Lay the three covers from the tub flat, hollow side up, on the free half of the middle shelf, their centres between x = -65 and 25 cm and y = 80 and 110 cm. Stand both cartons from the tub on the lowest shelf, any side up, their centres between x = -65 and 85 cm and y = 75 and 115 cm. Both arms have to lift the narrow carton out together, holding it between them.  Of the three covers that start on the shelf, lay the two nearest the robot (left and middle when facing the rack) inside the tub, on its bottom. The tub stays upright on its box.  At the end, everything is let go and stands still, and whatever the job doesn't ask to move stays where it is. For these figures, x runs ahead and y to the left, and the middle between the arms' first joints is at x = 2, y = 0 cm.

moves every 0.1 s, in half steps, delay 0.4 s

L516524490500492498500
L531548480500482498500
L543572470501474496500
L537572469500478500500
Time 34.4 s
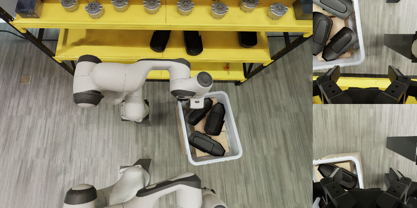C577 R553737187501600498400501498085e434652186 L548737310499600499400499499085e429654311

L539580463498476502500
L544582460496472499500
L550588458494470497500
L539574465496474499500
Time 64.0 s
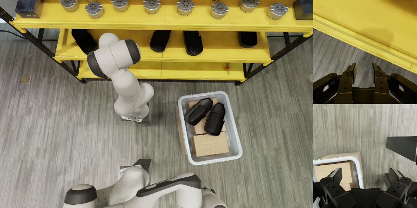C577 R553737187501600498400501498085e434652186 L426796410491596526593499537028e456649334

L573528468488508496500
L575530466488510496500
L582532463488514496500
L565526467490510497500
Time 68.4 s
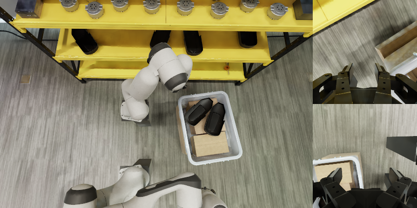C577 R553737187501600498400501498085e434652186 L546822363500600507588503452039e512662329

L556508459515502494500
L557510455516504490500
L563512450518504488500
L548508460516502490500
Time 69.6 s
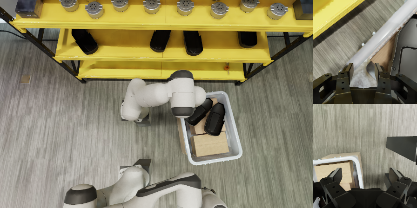C577 R553737187501600498400501498085e434652186 L570830340514596525578505437039e528675301

L498504443508508487500
L496500453506508489500
L495496463504506488500
L494494469504502488500
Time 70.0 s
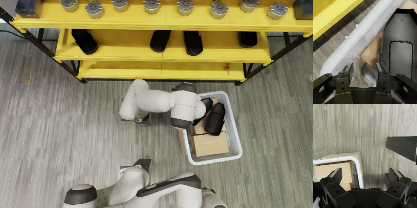C577 R553737187501600498400501498085e434652186 L572833330523592531573505432039e530681289

L494492473501500490500e487506464
L491490475501500492500
L491488475501500492500
L493486479501500492500
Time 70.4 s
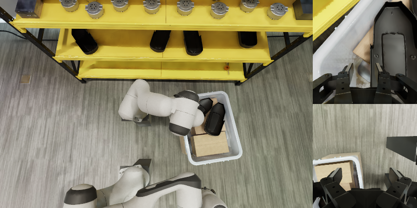C577 R553737187501600498400501498085e434652186 L571835323528590533569505427039e531686282

L492484483499498492500
L493484489499498492500
L495482493499496492500e480494473
L497482495499494494500e481490475
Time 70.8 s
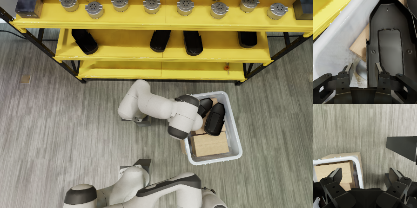C577 R553737187501600498400501498085e434652186 L570836319531589534566505425039e531688278

L497482494497496495500
L499484494497496495500
L499484496497496495500
L499486496496496497500
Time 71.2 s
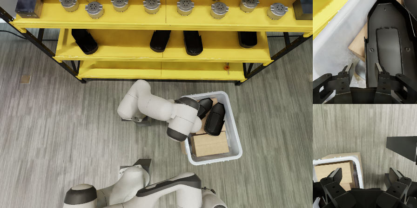C577 R553737187501600498400501498085e434652186 L569836318533588535565505425039e530690276

L499486496
L499490494
L499490494
L501492494
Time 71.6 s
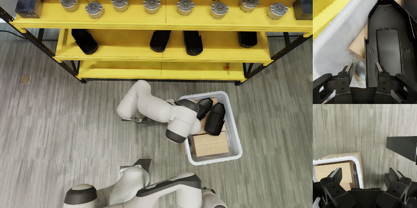C577 R553737187501600498400501498085e434652186 L569836318534587535566505425039e529690274

L501494496
hold
hold
L498504502
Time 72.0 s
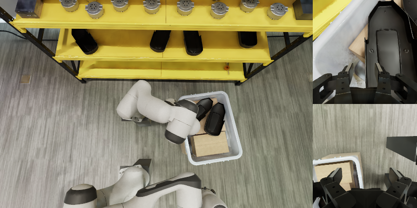C577 R553737187501600498400501498085e434652186 L569835317534587535567503426039e528689273

L498506502
L500504502
hold
hold
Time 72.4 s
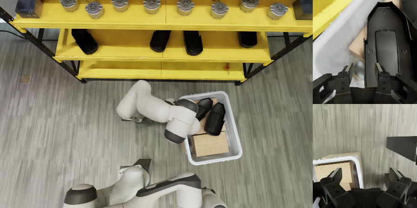C577 R553737187501600498400501498085e434652186 L569834317534587534567503426039e527688273

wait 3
L511530508496502499500
L522556515492502501500
L531582526492500499500
L540600534e559606514
L534584529
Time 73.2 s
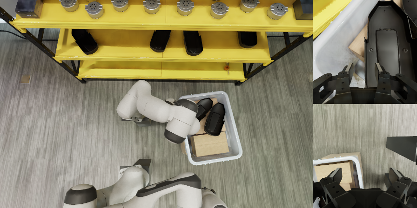C577 R553737187501600498400501498085e434652186 L569834317534588534567503426039e528688274

L529574522503500494500
L527564512503500492500
L525548506503500492500
L523534505503500492500
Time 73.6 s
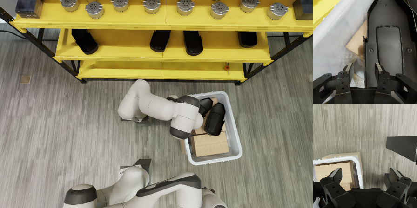C577 R553737187501600498400501498085e434652186 L571842320531590530567501425039e533693279

L520522503503502492461
L516514500501502494461
L512510498501500494464
L510510499501500494480
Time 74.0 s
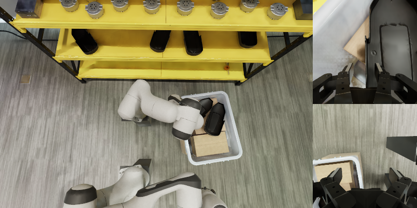C577 R553737187501600498400501498085e434652186 L573849322531590531567502426039e536701278

L508510499501500494494
L506512499501500496495
L506512499503500496495
L506510499
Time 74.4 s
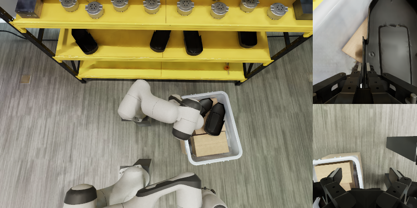C577 R553737187501600498400501498085e434652186 L575850323532590531567502426006e537703278

L506510499
L506508499
L506508501
L506486501
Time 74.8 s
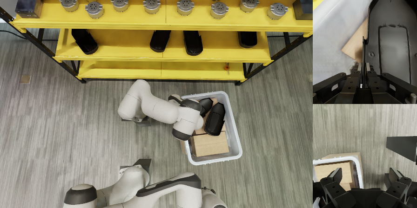C577 R553737187501600498400501498085e434652186 L575851323534589531567500426005e537704277

L506464501
L506420499
L504378499
L501336494
L499354492
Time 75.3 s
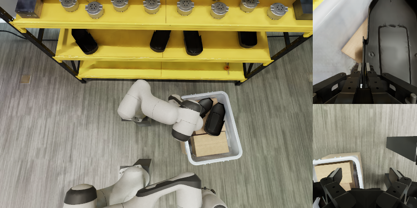C577 R553737187501600498400501498085e434652186 L575851323534589531567501426005e536704276

L493340489
L487382490495500503495
L478420495495500505495
L470456496497500506495
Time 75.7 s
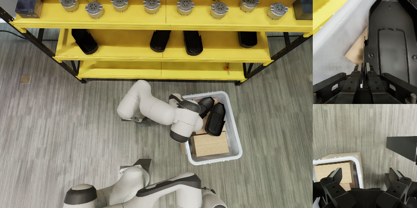C577 R553737187501600498400501498085e434652186 L577841324535588533567501426005e533697275

L468476500497500506495
L471484502499500506495
L476486501
L482484498
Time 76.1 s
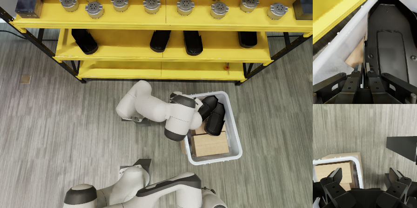C577 R553737187501600498400501498085e434652186 L579826323536588532567499426005e525682276

L488484496
L495486495
L499492494
L501498496
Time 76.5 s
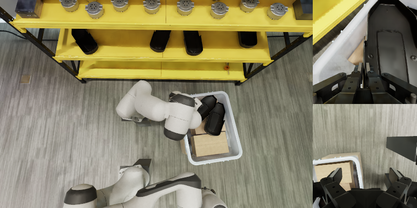C577 R553737187501600498400501498085e434652186 L577825323535588532567501425005e524680277

hold
L502506502
L501506504
L501506504
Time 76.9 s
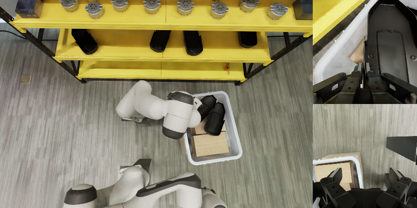C577 R553737187501600498400501498085e434652186 L576823323534589531567500426005e522677278

L501506504
L501506504
L501506504
L501506504
L501506504
L504504503
L506504501
L506502499
L508500499
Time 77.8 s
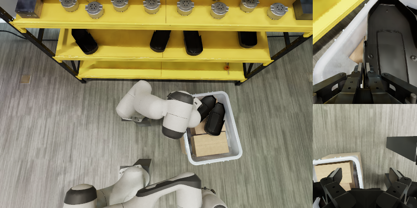C577 R553737187501600498400501498085e434652186 L575823322534589531567501426005e522676279

L508500499
L506498499
hold
hold
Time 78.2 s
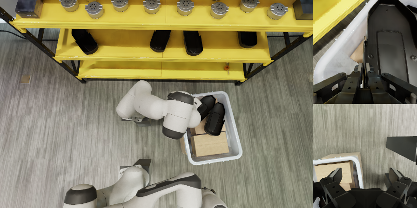C577 R553737187501600498400501498085e434652186 L575823323533589531567501426005e522677278

hold
hold
hold
L518466531499494494495
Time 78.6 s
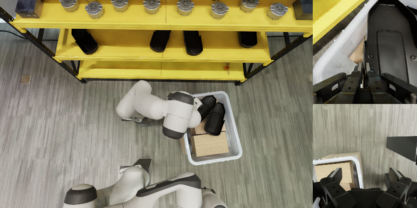C577 R553737187501600498400501498085e434652186 L576823322534589531567501426005e523677279

L538434562496486487495
L548404593494478483495
L551384612490474483495
L538376618488476484495
L522380618486478486495
L504402602485482490495
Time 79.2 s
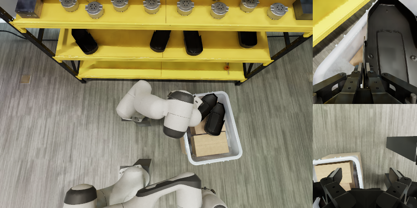C577 R553737187501600498400501498085e434652186 L579820327536587533569498428005e523676281

L490422585487486494495
L480438572488490496495
L478456545490494501495
L472464545490496501495
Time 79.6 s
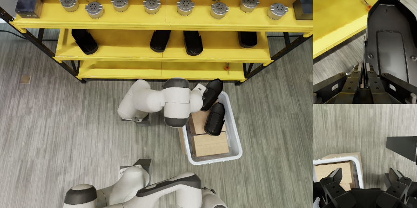C577 R553737187501600498400501498085e434652186 L586805347541583537579489439005e520668293

L467464550490496501495
L463462562490494499495
L465466552490496501495
L460464553490496501495
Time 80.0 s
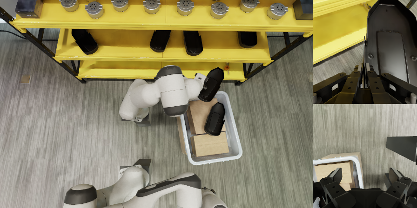C577 R553737187501600498400501498085e434652186 L586796361541582539583484446005e516662303

L456466553490496501495
L454464558490494499495
L457470545490496501495
L451472546492494501495
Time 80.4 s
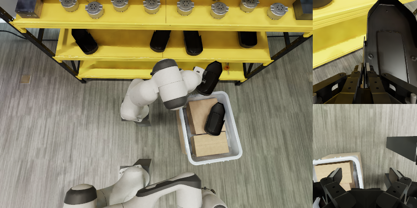C577 R553737187501600498400501498085e434652186 L583792372541582540585482451005e513660310

L447472545492494499495
L441472550492492499495e435470544
L446476539492494499495
L442476538492494499495
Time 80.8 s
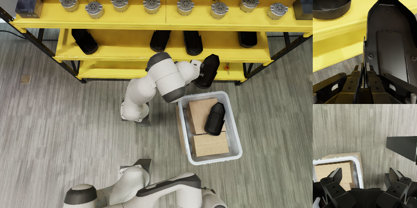C577 R553737187501600498400501498085e434652186 L578788384540582542588480456005e509657316

L440476536492492497495
L436476538492490497495
L446480525492492499495
L442480526494492497495
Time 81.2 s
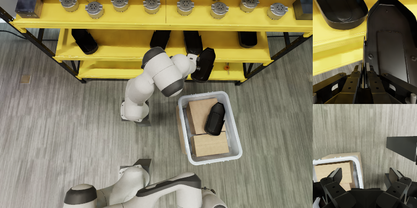C577 R553737187501600498400501498085e434652186 L571786394538581544590478463005e506656322

L436482527494490497495
L427482534494488497495
L436482527494490497495
L434482527495490495495
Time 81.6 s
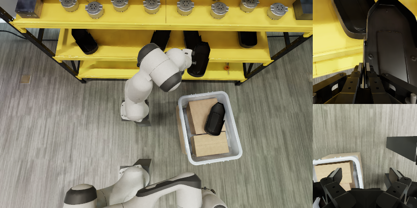C577 R553737187501600498400501498085e434652186 L563784404535581547593477470005e502654326

L430482525497488495495
L423484528497484494495
L437486518497488494495
L433488517495486493495
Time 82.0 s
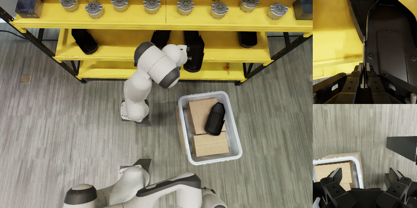C577 R553737187501600498400501498085e434652186 L554783412531581550595477478005e499654328

L431490519495484493495
L422488524497482492495
L437490516497486492495
L434492513497486492495
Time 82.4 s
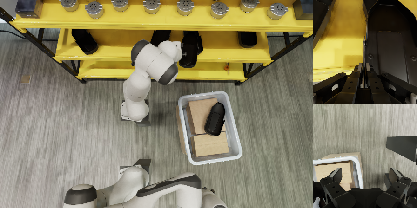C577 R553737187501600498400501498085e434652186 L544782419528580554596476486005e496653331

L429494514495484491495
L423496518497480492495
L436496513497484494495
L434496511497484494495
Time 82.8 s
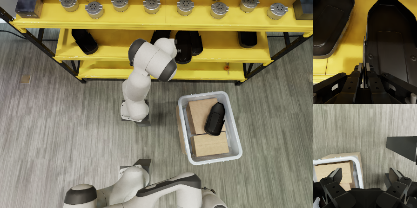C577 R553737187501600498400501498085e434652186 L533781426523579557597475495005e494653333

L432500513497484494495
L421500515497482494495
L434502511497484494495
L428504510497484494495
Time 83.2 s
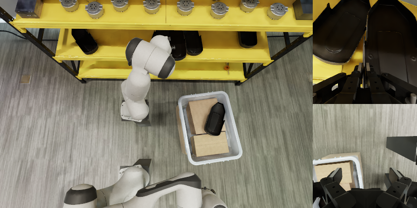C577 R553737187501600498400501498085e434652186 L521780431519578560596473505005e492653336

L428506510495482493495
L419508513495480493495
L432508509495484495495
L428508506495484495495
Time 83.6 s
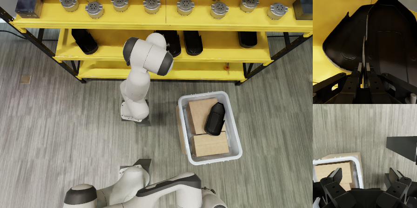C577 R553737187501600498400501498085e434652186 L510780435514578562595472515005e490653338

L426510506495484495495
L418510507493480495495
L431510505492484497495
L427512502492484497495
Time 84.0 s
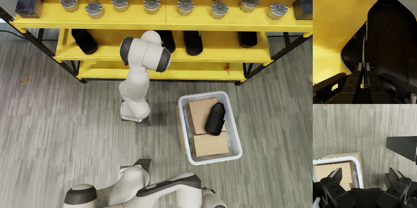C577 R553737187501600498400501498085e434652186 L498780439509578562592470524005e487653340

L425512500490484497495
L417514501488482496495
L429512500490484497495
L428510496488484496495
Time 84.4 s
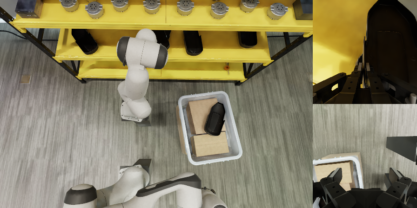C577 R553737187501600498400501498085e434652186 L486780441504578563589469533005e484653342

L424510492488484496495e456492498
L417512486486482496495
L433508487487486494495
L434504481487488494495
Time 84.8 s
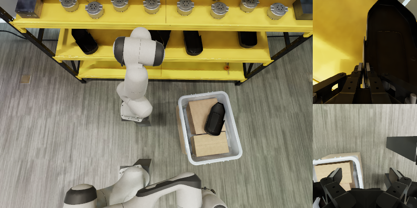C577 R553737187501600498400501498085e434652186 L474781442498579561585469542005e480653344

L437502477485488494495
L429500472485486494495
L445496474487488494495
L443494474489492494495
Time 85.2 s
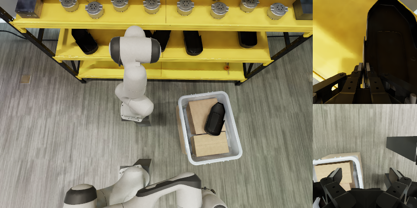C577 R553737187501600498400501498085e434652186 L460784442493582557580471552005e476653346

L441496474489494494495
L429498472486494496495
L437496477488494498495
L430494480490496501495
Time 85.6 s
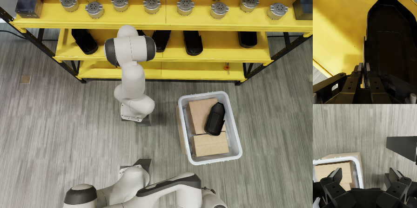C577 R553737187501600498400501498085e434652186 L448786439489585551576474559005e470653346

L430496484492500503495
L424498483489502505495
L433498485491502505495
L427500490491506509495
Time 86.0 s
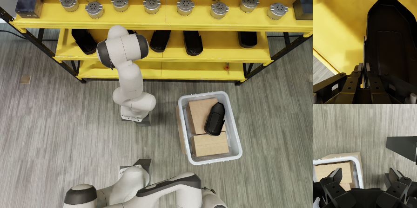C577 R553737187501600498400501498085e434652186 L437787437488587547574477563005e463652345

L422504493492510511495
L416510496492516515495
L428512498492516513495
L423518501492520517495
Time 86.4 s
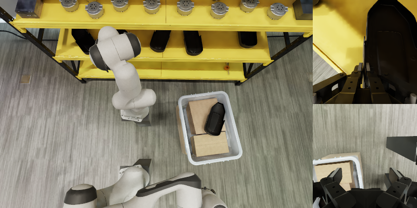C577 R553737187501600498400501498085e434652186 L426788435487589544574479564005e455653345

L421520505491526519495
L412520510493530521495
L430516508494526517495
L426516512496528518495
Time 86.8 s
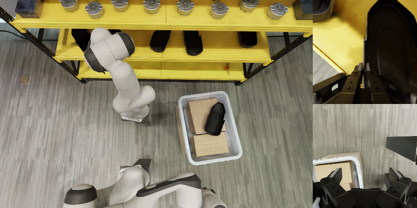C577 R553737187501600498400501498085e434652186 L414788435484588544578484561005e448654345

L429516516497532520495
L439514516498530518495
L455528516498522514495
L474538513497516508495
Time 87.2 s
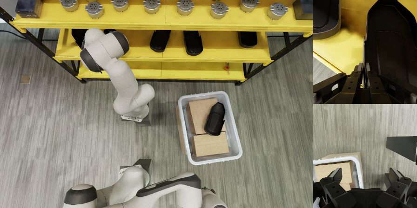C577 R553737187501600498400501498085e434652186 L402790437482588544585492552005e442657347

L488544512497512506495e490530541
L494542511495510505495
L495528507497506506495
L493520505497504506495
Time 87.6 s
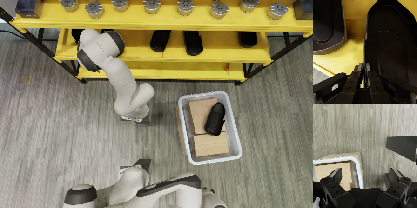C577 R553737187501600498400501498085e434652186 L394792439481587546590497544005e437661350

L494518501497504506495
L492518499495502505495
L492522497495502503495
L492522497495502503495
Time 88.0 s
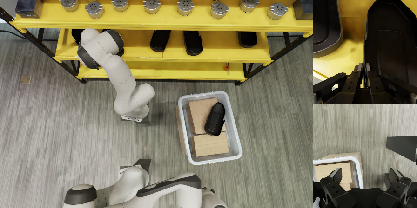C577 R553737187501600498400501498085e434652186 L393797441482586547591497541005e435665355

L495522495495504503495
L495524495495504505495
L495520493495502505495
L495518493493502505495
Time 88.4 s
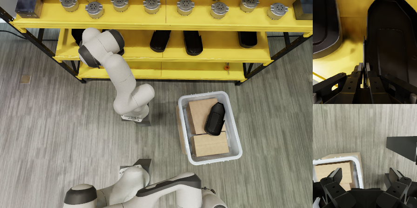C577 R553737187501600498400501498085e434652186 L393799442482586547591497541005e436666357

L497518492493502505495e505504509
L497516492494504503495
L502516488492504503495
L504516484492504501495e502500502
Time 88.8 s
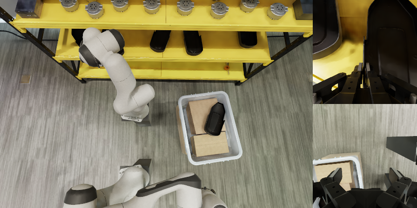C577 R553737187501600498400501498085e434652186 L392800443481586548591497541005e435668359

L502516482492502501495
L502516482492502501495
L502514486494500501495
L502512488494500501495
